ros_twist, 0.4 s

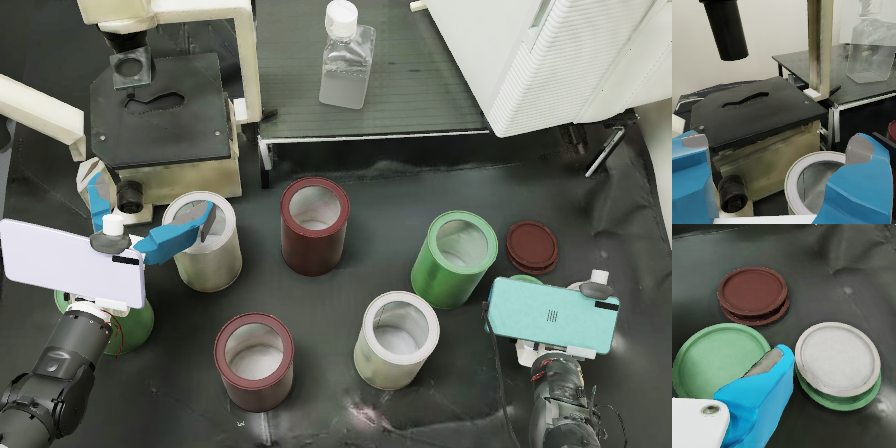R 320 -414 44, 75 -29 -60, -37 -93 -1, 83. L 459 122 205, 92 -34 -19, -36 -93 -9, 94. Camera 21 -6 923, 46 -13 -88, -15 -99 7

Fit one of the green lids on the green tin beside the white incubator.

right_twist: {linear: {x: -0.020, y: 0.007, z: 0.103}, angular: {x: 0.00, y: 0.00, z: 0.00}}
right_gripper: {position: 0.076}
left_twist: {linear: {x: -0.042, y: -0.106, z: -0.003}, angular: {x: 0.04, y: 0.19, z: -0.25}}
left_gripper: {position: 0.094}
